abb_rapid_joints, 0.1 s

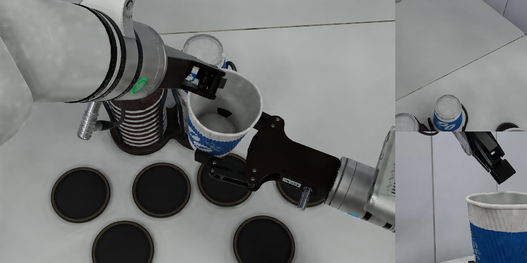R joints 6 121 -94 -73 -67 -58 74, 387 10 249, 48 88 0, 88 -48 1, 58. L joints -65 -93 89 110 123 106 -215, 405 33 358, 48 -38 -79, -57 -82 5, 17. Camera 110 57 782, 47 -4 -88, -8 -100 0
T_ROB_R: MoveAbsJ [6.2,120.8,-93.6,-73.2,-67.3,-58.2,74.2], vmax, fine, tool0;
T_ROB_R: g_MoveTo 57.8;
T_ROB_L: MoveAbsJ [-65.4,-92.7,88.8,110.2,123.4,105.6,-215.4], vmax, fine, tool0;
T_ROB_L: g_MoveTo 16.8;

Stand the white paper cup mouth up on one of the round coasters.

T_ROB_R: MoveAbsJ [6.4,119.2,-96.5,-73.2,-64.2,-56.2,73.0], vmax, fine, tool0;
T_ROB_R: g_MoveTo 55.1;
T_ROB_L: MoveAbsJ [-62.4,-94.2,90.8,111.1,125.8,103.3,-214.1], vmax, fine, tool0;
T_ROB_L: g_MoveTo 16.0;
